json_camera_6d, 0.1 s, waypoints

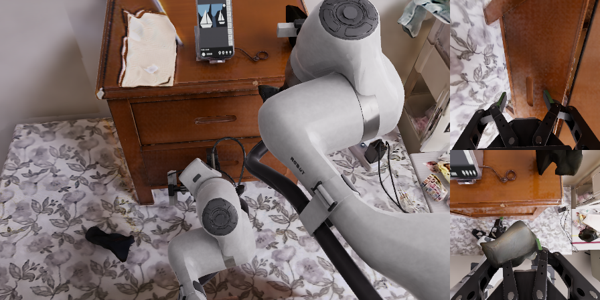R 132 -80 815, -4 22 97, 99 -8 6, 53. L -32 59 1114, -7 -20 98, -7 -98 -20, 90. Camera 1123, 0 -60 -80
{"right": {"position": [0.132, -0.080, 0.815], "rotation": [-0.094, -0.972, 0.217, 0.995, -0.084, 0.056], "gripper": 0.053}, "left": {"position": [-0.032, 0.059, 1.114], "rotation": [-0.995, 0.080, -0.053, -0.067, -0.977, -0.200], "gripper": 0.090}}

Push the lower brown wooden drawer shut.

{"right": {"position": [0.132, -0.080, 0.815], "rotation": [-0.095, -0.971, 0.221, 0.995, -0.084, 0.060], "gripper": 0.013}, "left": {"position": [-0.034, 0.052, 1.092], "rotation": [-0.995, 0.083, -0.059, -0.066, -0.969, -0.240], "gripper": 0.091}}
